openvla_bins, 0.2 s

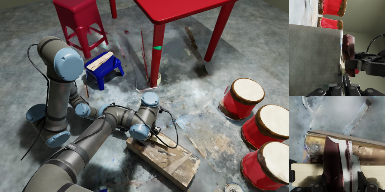R 18 204 978, -1 61 79, 90 35 -26, 51. L -74 190 1021, 89 25 -38, -9 -72 -69, 5. Camera 1034, 0 -59 -81

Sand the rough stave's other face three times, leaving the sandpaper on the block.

136 131 125 128 128 128 33 128 128 128 128 128 128 1
